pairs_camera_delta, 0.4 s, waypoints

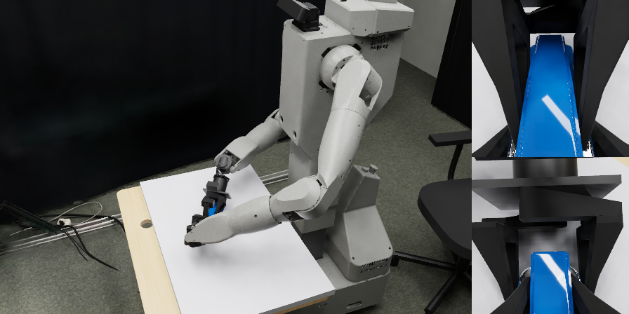R -91 220 1930, -23 91 -34, -96 -16 24, 28. L -92 244 1944, 23 -11 97, 96 16 -21, 58. Camera 1311, 0 -83 -56

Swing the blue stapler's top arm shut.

R: position x=+6 y=-9 z=+15 rotation rx=+8.9 ry=+1.3 rz=-2.3 grip=+50 | L: position x=+0 y=+3 z=-9 rotation rx=-0.1 ry=+0.2 rz=+0.2 grip=+20
